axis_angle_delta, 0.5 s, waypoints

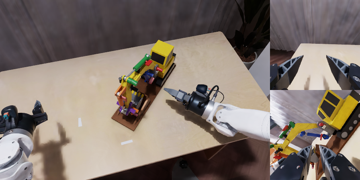R 485 -165 111, 70 71 -1, 33 -34 -88, 21. L 483 339 200, 90 8 -43, 9 -100 0, 68. Camera 84 62 819, 52 -12 -84, -23 -97 0

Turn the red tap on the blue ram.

right position: 3.2 -0.1 -1.7; rotation: 0.72 0.69 -0.08 7.0; gripper: 2.0
left position: 0.0 0.0 0.0; gripper: 6.9
